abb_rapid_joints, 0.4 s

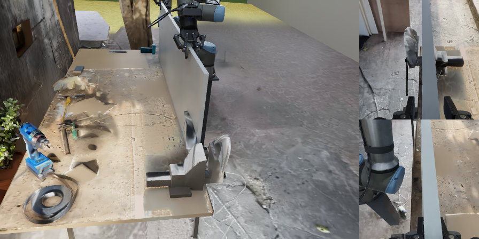R joints -21 -78 -108 -46 101 -13, 268 96 400, 5 66 -75, 100 -7 0, 18. L joints -19 -109 -76 -42 102 -12, 335 1097 408, 4 71 -70, 100 -6 0, 39. Camera 681 2200 804, -23 -82 -53, -97 24 6
T_ROB_R: MoveAbsJ [-20.6,-78.1,-107.7,-45.8,101.4,-13.1], vmax, fine, tool0;
T_ROB_R: g_MoveTo 17.9;
T_ROB_L: MoveAbsJ [-19.5,-108.9,-75.9,-42.3,101.9,-11.7], vmax, fine, tool0;
T_ROB_L: g_MoveTo 38.8;

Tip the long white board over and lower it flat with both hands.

T_ROB_R: MoveAbsJ [-20.6,-78.0,-107.1,-46.6,101.3,-13.1], vmax, fine, tool0;
T_ROB_R: g_MoveTo 0.4;
T_ROB_L: MoveAbsJ [-20.1,-106.1,-79.5,-41.7,102.4,-12.2], vmax, fine, tool0;
T_ROB_L: g_MoveTo 39.1;
